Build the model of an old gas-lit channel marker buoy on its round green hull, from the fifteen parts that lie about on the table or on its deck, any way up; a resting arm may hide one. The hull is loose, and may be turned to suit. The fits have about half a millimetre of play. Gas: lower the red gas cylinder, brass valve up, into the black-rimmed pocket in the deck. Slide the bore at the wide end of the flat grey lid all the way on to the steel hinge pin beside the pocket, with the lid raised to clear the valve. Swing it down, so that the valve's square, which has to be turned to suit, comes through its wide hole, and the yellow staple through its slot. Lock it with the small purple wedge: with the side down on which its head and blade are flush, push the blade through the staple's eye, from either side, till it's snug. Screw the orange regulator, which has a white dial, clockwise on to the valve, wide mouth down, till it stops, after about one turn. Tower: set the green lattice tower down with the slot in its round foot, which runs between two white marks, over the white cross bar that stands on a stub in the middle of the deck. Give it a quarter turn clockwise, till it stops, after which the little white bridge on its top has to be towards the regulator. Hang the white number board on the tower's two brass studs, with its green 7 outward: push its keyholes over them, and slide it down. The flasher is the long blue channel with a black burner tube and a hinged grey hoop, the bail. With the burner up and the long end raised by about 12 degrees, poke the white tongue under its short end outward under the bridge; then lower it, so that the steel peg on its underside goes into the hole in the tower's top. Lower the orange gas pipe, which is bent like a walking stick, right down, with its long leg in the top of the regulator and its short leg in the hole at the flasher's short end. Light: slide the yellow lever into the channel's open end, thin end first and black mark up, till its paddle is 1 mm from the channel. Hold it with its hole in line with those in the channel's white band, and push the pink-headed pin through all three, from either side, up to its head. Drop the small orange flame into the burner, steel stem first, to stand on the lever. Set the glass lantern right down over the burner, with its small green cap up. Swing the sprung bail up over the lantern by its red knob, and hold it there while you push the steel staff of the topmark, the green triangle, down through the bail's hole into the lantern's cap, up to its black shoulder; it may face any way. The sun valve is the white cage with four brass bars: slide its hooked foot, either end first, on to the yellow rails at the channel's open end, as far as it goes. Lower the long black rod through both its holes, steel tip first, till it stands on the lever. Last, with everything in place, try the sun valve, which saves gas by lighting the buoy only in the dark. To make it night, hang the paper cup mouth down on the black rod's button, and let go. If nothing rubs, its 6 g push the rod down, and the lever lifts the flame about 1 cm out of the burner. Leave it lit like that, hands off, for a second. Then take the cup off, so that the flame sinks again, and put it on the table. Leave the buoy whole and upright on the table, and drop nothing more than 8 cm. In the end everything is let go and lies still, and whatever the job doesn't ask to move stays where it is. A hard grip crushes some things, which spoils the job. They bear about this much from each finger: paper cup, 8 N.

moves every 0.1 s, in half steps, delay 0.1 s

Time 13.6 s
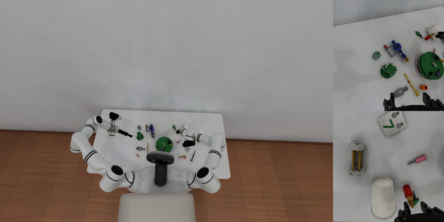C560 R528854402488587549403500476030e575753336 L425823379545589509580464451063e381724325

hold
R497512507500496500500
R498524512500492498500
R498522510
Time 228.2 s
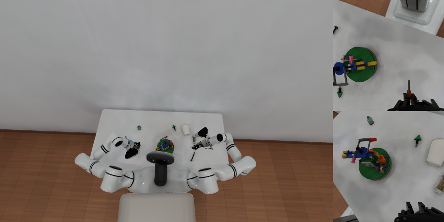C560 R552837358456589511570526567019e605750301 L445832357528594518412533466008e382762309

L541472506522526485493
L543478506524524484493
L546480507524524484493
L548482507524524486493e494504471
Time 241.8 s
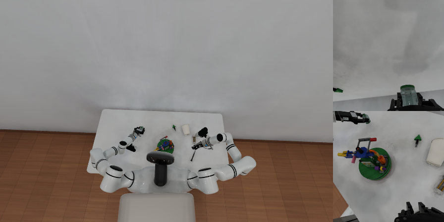C560 R552837358456589511570526567019e605750301 L447853407533563571409500542034e392768318

L551436450499534504490
L555438447499536504490e481416537
L558438445498536502490e489418536
L563432448503538504490
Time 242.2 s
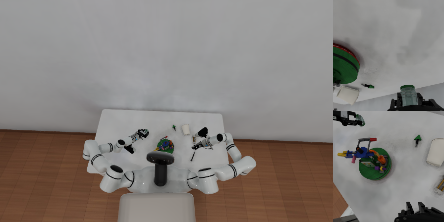C560 R552837358456589511570526567019e605750301 L460842395548566558423501563034e386751325

L560438444500536502490
L562440442500536498490
L562440442502536498490
L562442440502538498490
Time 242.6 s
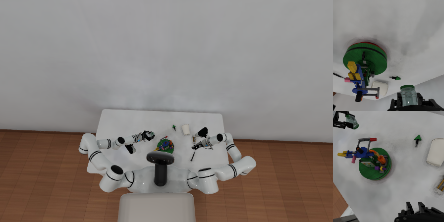C560 R552837358456589511570526567019e605750301 L473829382562566543442501581034e385739329

L564440440501538496490
L564440440503536495490
L564460452503530495490
L556480467504522497490
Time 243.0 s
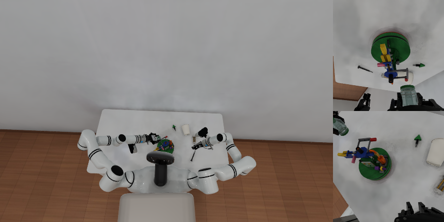C560 R552837358456589511570526567019e605750301 L486818369573563527465501594034e387732332

L549490476502516498490
L534492483500512498490
L521508495
L514520502
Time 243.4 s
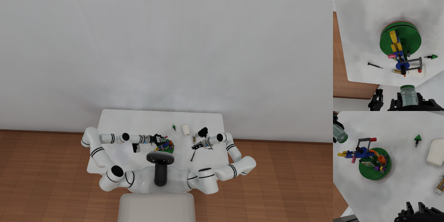C560 R552837358456589511570526567019e605750301 L494816365576562520475500597034e391732336

L514522498
L510520498
L508516501
L506514501
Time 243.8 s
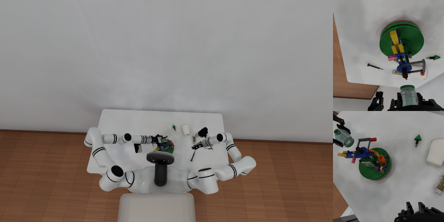C560 R552837358456589511570526567019e605750301 L497820366576562519475501597034e393735337

L506514501
L506516501
L506514501
L504508499
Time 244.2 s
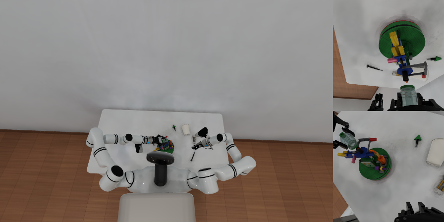C560 R552837358456589511570526567019e605750301 L498823366576562519475501597034e394738337

hold
hold
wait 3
L500504500
L500508500502500498490
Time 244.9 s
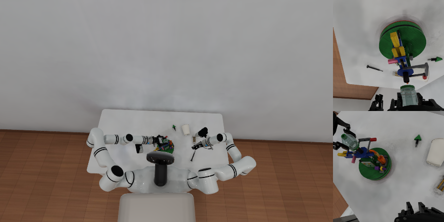C560 R552837358456589511570526567019e605750301 L498823366576562519475501597034e395739337

L500510498
L499512496
L502508498
L502506498
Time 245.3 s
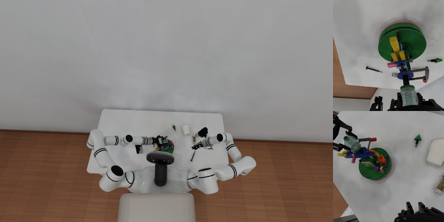C560 R552837358456589511570526567019e605750301 L498826366577561520475500597034e394742336

L504504497
L504504497
L502508500
L500512498
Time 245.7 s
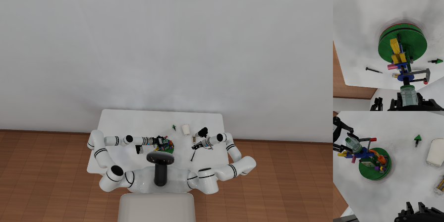C560 R552837358456589511570526567019e605750301 L498827366577561520475500597034e394743336

L502510498
L502508498
L502510498
L502510498
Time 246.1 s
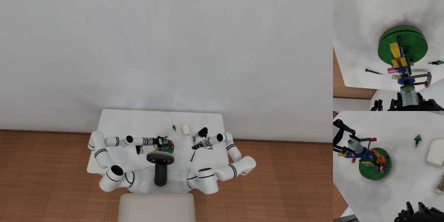C560 R552837358456589511570526567019e605750301 L498829366577561520475500597034e394746335

L502510498
L502510500
L502510498
L502504498e497512492
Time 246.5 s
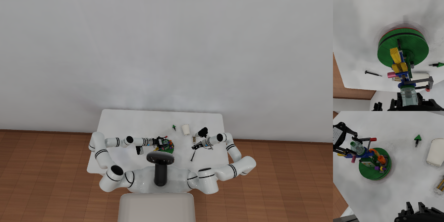C560 R552837358456589511570526567019e605750301 L498832366577561520475500597034e394748335

hold
hold
hold
hold
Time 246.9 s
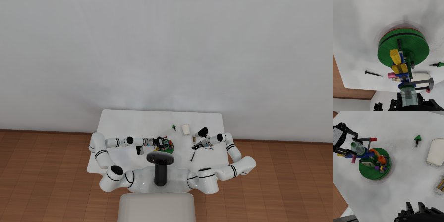C560 R552837358456589511570526567019e605750301 L498832366577561520475500597034e394749334

L500500498500500500514
L500500498500500500510
L500500498500500500506
hold
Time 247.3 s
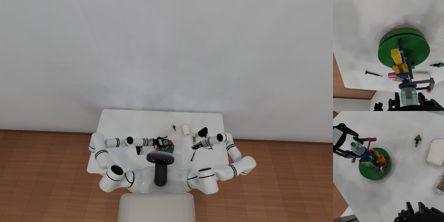C560 R552837358456589511570526567019e605750301 L498832366577561520475500597043e394749334

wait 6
R486492524505508495500 L485488496
R471486551511518492500 L471476492
R463482552513512494500 L467476497
R463494550509508495500 L457488498494496503500
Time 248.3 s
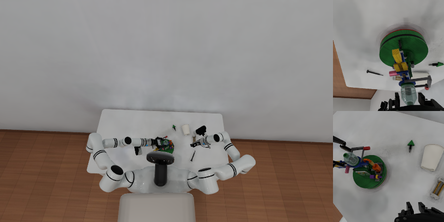C560 R549836364461590518577521561019e604750304 L495829365577561520475500597043e391746333

R460504557507508495500 L447498496487492506500
R455506565508506497500 L439500497483488509500
R470504541506502499500 L463498497491494505500
R470504541506504499500 L466500501493494505500
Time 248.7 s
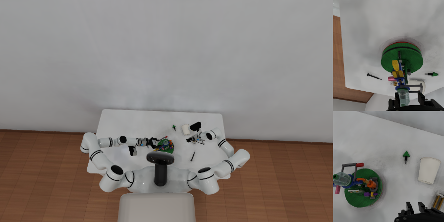C560 R542836375465591525581515557019e600752312 L485829364573566519469507595043e387740331

R467510551506508497500 L457506496485490508500
R455508563508508497500 L447510498483488511500
R467504537504504497500 L470500503491494505500e491488491
R467506537506504499500 L468502501491492505500e488490490
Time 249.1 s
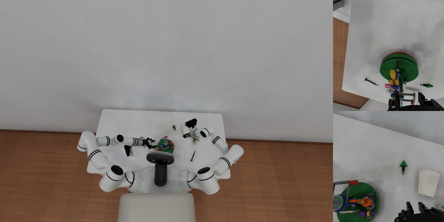C560 R536838385469590530584512552019e594755319 L476830363568571517462515591043e385734330

R467514551506508497500 L453512495487490510500
R456514559506508497500 L447510496483488511500
R468506539506504499500 L470500503493494505500
R469512535506504499500 L466504503493492507500
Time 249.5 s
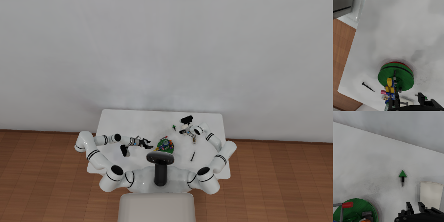C560 R530841395473590535587508548019e586758326 L468832363563576515454521586043e384730329

R469524547506510497500 L455508497485486510500
R456526555506508497500 L449506500485486510500e488490486
R469516533 L472500502493494505500e483508482
R477530522504504499500e462528504 L459512494493494509500
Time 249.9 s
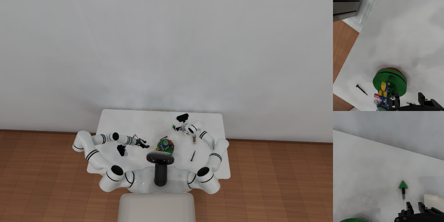C560 R525845404477589540590504543019e577761331 L460832363557581514445526580043e383727328

R482552527506508497500e452538501 L452512493487486510500
R475564520504508497500 L451508499487486510500
R480540513 L470502503493492505500e490504487
R485532506502502500500 L476502502495494505500e487510484
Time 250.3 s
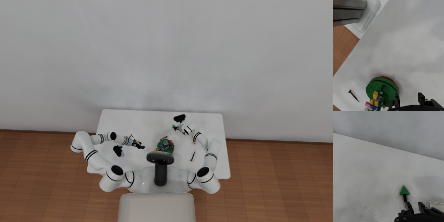C560 R522854409481588544592501539019e568767332 L451835362551585512437528572043e382725326

R493534507502504500500 L469510495493492507500
R492534503 L473508494493494505500
R493526505502502500500 L480502501497496505500
R492522503 L484502500496494503500
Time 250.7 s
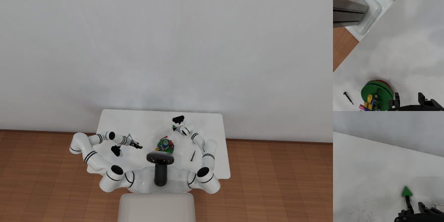C560 R520860411482587545593500537019e564769331 L446836361548587510432529568043e380726324

R494518501 L488500500496496503500e490514487
R496514503502502500500 L488502500e490516487
R497514505 L485508492496498503500
R496516503 L489504494496496503500
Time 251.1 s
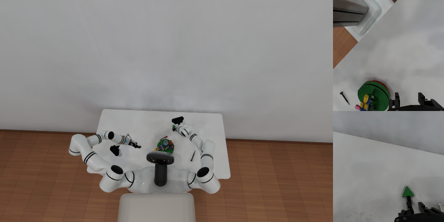C560 R520864411483587546593500535019e561771331 L443836362546588510430529565043e379727323

R496514503 L492502499496498503500
R496508501 L496500503e495512495
R496502501 Le495512493
L499504494
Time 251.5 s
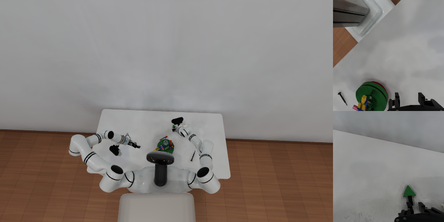C560 R520866411483587546593500535019e559771331 L442836362545589509428529563043e379728322

L499502496
hold
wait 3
R497508507
R495516509
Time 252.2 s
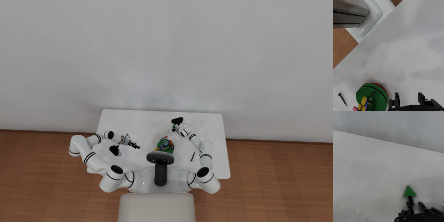C560 R519866412483587547593500536019e558771331 L442836361544589509428529563043e379728322

R495516507502502500500
R493514507
R495512505
R495510505
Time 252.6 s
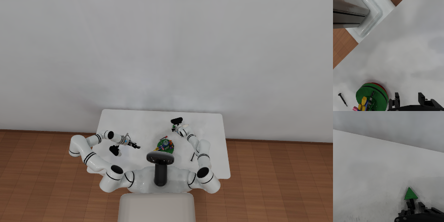C560 R519869414483586548594499535019e553772332 L442836361544589509429529563043e379728322

R497512507
R497508505
R496504501
R498504500
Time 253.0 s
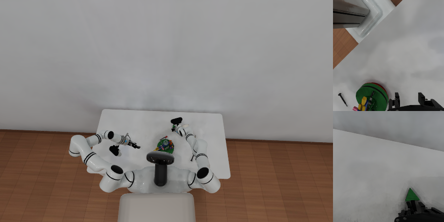C560 R518871415483586547594499535019e549771333 L442836361544589509429529563043e379728322

R500502500500500500490
R500500500500500500490
R500500498500500500494
hold
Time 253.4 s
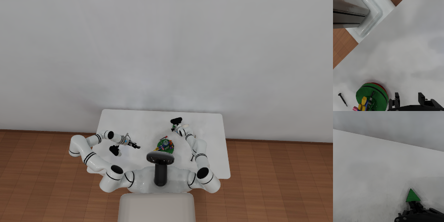C560 R518871415483586548594499535010e548771333 L442836361544589509429529563043e379728322

hold
hold
R502502500500500500489
R502502500500500500489
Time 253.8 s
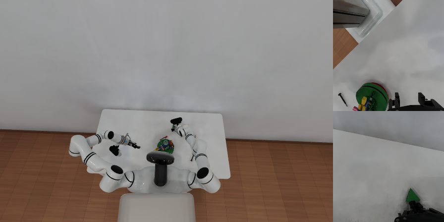C560 R518872415483586548594499535009e548771332 L442836361544589509429529563043e379728322

R500500500500502500492
R500500500500500500492
R498500498500498500492
hold
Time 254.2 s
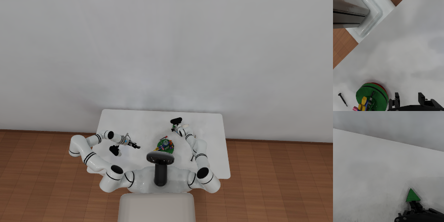C560 R518872415483586548594499535008e548771332 L442836361544589509429529563043e379728322

hold
hold
hold
R500478502 L520486515497494496479
R501454504 L543472530495488493479
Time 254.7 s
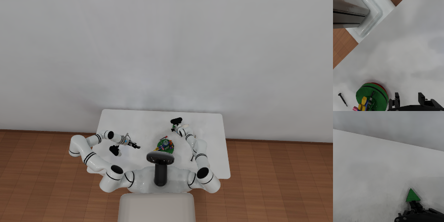C560 R518871414483586547594500534008e550771332 L442836362545589509428530562039e379728323

R504442512502498502492 L552464539497490490488
R512440523505498509492 L550466535495490491500
R513436532511498517492 L548468535493488491500
R516434538511500519492 L550468535495490491500
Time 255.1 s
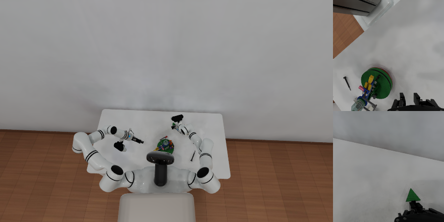C560 R518860417478584549593503536008e559769333 L452830369549586509425537554023e382728327

R512456525508502511492 L532480522497494494500
R506456511508502515492 L534478521495494495500
R494446501511498521492 L543470532491490493500
R503440504512500523492 L554464538493490491500
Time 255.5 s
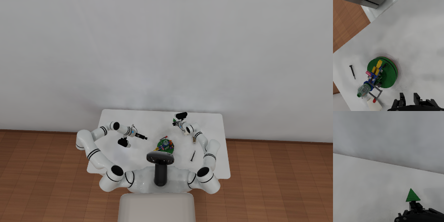C560 R518849420468578554592512537008e568768330 L459824375553584509423543547023e386728331

R497446492512498525492 L554466534493492491500
R493448483512498525492 L554466534493490491500
R492452477510500523492 L554466534493490491500
R490450471512500525492 L551466533493492491500e530512522
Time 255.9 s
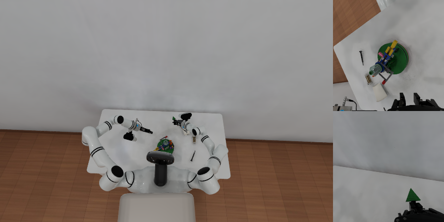C560 R516838418455567559588524540008e578770323 L470817383558581509423551538023e392728336

R485450466512498525492 L554464534493490491500e532514523
R486456464510498525492 L549470531491490493500
R484454460510498525492e517526441 L548492523493494495500
R481456454508500525492e510530434 L551510519497496494500
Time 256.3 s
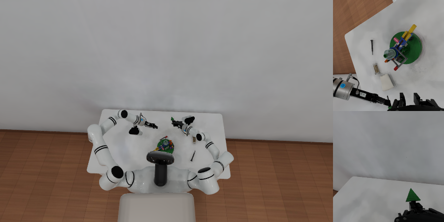C560 R512828411443553563582535545008e584773312 L480811390562578509423557529023e399730341

R474460447506498525492 L550518513495498497500
R466472449508498527492 L529510508
R458480452508498527492 L512502500
R454490450504498526492
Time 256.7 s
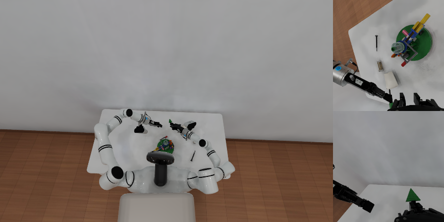C560 R506820400433538564574545551008e584780300 L487813392563577508424560526023e405733344

R469492470501500518492
R473502480500500514492
R471504482503500510492
R468510478500500510492
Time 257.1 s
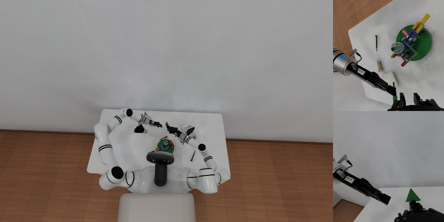C560 R499819394428528564568551553008e577786292 L487813393563577508424560526023e405733344

R476506486501498508492
R484506490499500508492
R487504492499500506492
R487504492501500506492
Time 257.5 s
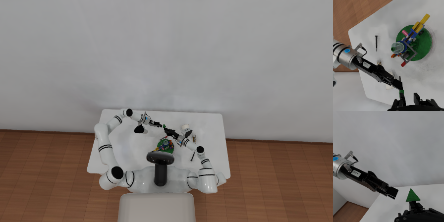C560 R495821391426524563564554555008e572789288 L487813392563577508424559526023e405733344

R489502494
R489504492499500504492e499500496
R489502494501500504492e502500500
R498504500
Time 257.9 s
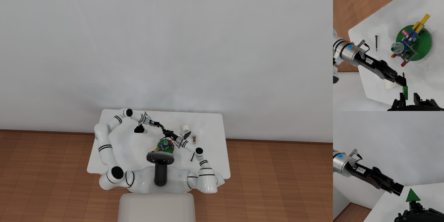C560 R491821389425521563562555556008e570790287 L487813392563577508424559526023e405733344

hold
hold
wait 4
L508512501
L514520502502500500500
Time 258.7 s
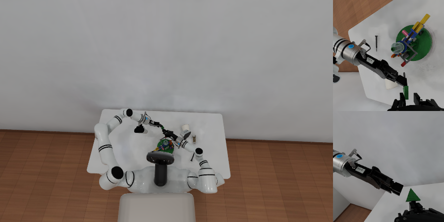C560 R491822389425521563562556555008e569790287 L487813392563577508424560526023e406734344

L516520502
L514514502
L511512504
L509512505
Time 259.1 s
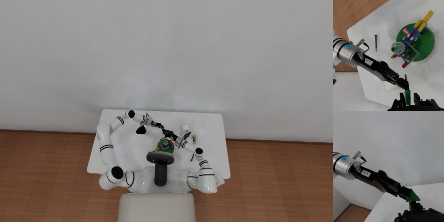C560 R491822389425521563562556555008e569790287 L490817392563577508424559526023e408736345

L509512505
L510512502
L509508503
L505504503502500502478
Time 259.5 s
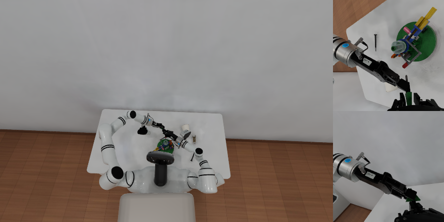C560 R491822389425521563562556555008e569790287 L492819393563577508424560526023e409737345

L501500504502498502478
L500498502502500500490
L500498502502500498493
L500498502500500498493
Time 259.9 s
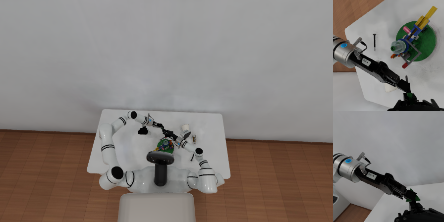C560 R491822389425521563562556555008e569790287 L492820393563577509424559527009e410737346

L500498502500498500493
hold
hold
hold
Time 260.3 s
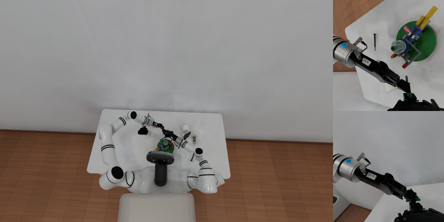C560 R491822389425521563562556555008e569790287 L492820393563577509424559526008e410737345

hold
R500500500500500500514
R500500500500500500511
R500500500500500500508
hold
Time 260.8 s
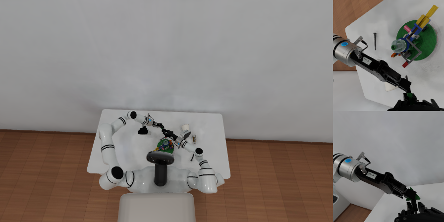C560 R491822389425521563562556555018e570790286 L492819393563577510424559526009e409737345

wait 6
R523494480502500498500
R541490465
R536494470500498498500
R522500483504490485506
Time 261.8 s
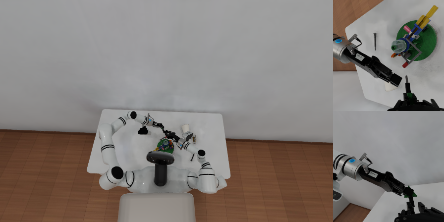C560 R496821385425521563563555556018e573789283 L492819393563577509424559526009e409737345

R512502488510484472506
R507504495513482466500
R504504499513480466500
R504502501513480468500
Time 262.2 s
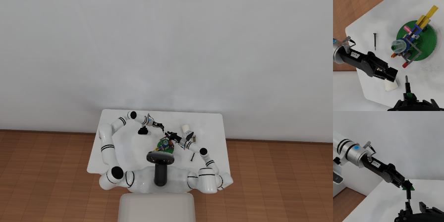C560 R498822382424532557565540564023e582784287 L492819393563577509424559526009e409737345

R504502501513480468500
R502504502513478468500e539452559
R502502502514476470500e531452560
R503500504514476470500
